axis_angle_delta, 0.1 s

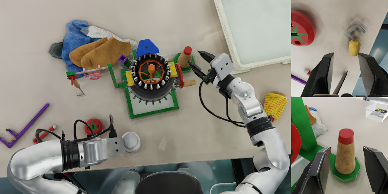R 424 -125 110, 74 62 -25, 65 -76 1, 41. L 168 198 53, 5 22 -97, -99 -11 -8, 32. Camera 90 39 927, 26 -1 -96, -4 -100 0

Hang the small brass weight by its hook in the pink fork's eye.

right position: 0.0 0.0 0.0; gripper: 4.3
left position: -0.9 0.5 -0.2; rotation: 0.55 0.84 -0.02 4.4; gripper: 3.4
